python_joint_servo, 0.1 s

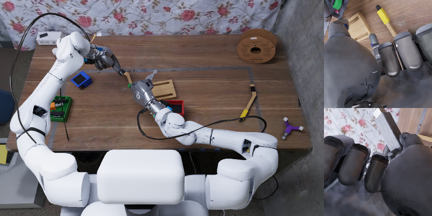R joints -13 -47 -84 -121 -109 -19 32, 552 52 202, 89 -15 -43, -39 -74 -55, 19, tips -51 -149 233, -50 -178 233, -23 -145 131, -4 -146 130, 13 -153 123. L joints 1 46 45 -91 8 39 -65, 595 165 235, -51 -47 -72, 72 22 -66, 45, tips -64 145 219, -64 200 218, -29 158 121, -10 158 117, 5 162 110. Camera -166 -42 1252, 50 1 -87, 1 -100 0
right.servo_j([-0.225, -0.814, -1.473, -2.109, -1.904, -0.335, 0.560])
right.gripper.move(0.019)
right.move_thumb(-0.051, -0.149, 0.233)
right.move_index(-0.050, -0.178, 0.233)
right.move_middle(-0.023, -0.145, 0.131)
right.move_ring(-0.004, -0.146, 0.130)
right.move_little(0.013, -0.153, 0.123)
left.servo_j([0.013, 0.809, 0.788, -1.588, 0.135, 0.682, -1.132])
left.gripper.move(0.045)
left.move_thumb(-0.064, 0.145, 0.219)
left.move_index(-0.064, 0.200, 0.218)
left.move_middle(-0.029, 0.158, 0.121)
left.move_ring(-0.010, 0.158, 0.117)
left.move_little(0.005, 0.162, 0.110)

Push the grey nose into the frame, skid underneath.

right.gripper.move(0.000)
right.move_index(-0.050, -0.177, 0.233)
left.servo_j([-0.029, 0.741, 0.820, -1.556, 0.141, 0.730, -1.147])
left.gripper.move(0.048)
left.move_thumb(-0.064, 0.146, 0.219)
